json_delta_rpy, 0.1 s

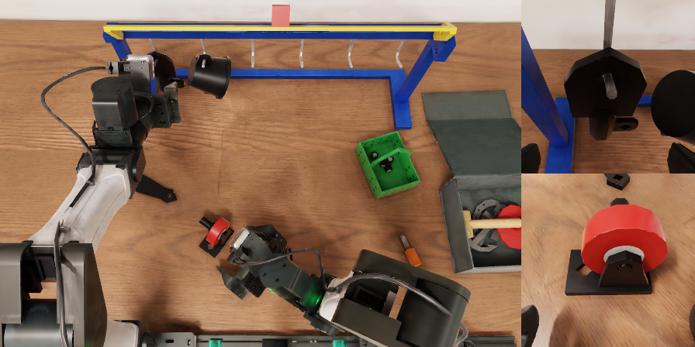R 191 78 29, 50 69 -53, 81 -59 1, 95. L 473 234 177, 87 -9 -49, -6 -100 7, 78. Camera 42 35 898, 34 -1 -94, 0 -100 0

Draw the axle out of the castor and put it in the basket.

{"right": {"position": {"x": 3.9, "y": 6.1, "z": -4.7}, "grip": 1.00}, "left": {"grip": 0.82}}
